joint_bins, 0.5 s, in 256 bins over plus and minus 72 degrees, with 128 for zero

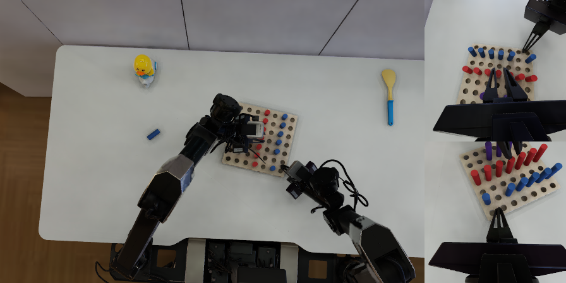R joints 30 105 -28 -36 19 -16, 294 -99 27, 47 62 -62, 81 -59 2, 0. L joints -30 131 -94 17 -45 45, 376 -20 62, 2 -81 -58, -100 -1 -2, 18. Camera 177 103 1302, 14 1 -99, 7 -100 0

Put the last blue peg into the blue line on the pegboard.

128 127 125 133 128 128 0 137 115 143 127 133 79 81
